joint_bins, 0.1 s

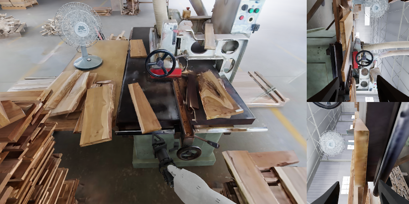R joints -4 -19 33 83 -114 24 15, 634 -105 15, 100 7 0, 0 -1 -100, 52. L joints -46 37 -3 -123 118 -12 20, 368 278 116, 99 -16 0, 0 0 100, 50. Torso joints -164. Base. Head -16 42. Camera 171 40 725, 71 -21 -67, -28 -96 0

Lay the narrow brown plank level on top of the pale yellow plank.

127 128 128 127 128 127 128 149 127 128 128 127 128 128 129 147 128 128 128 128 128 128
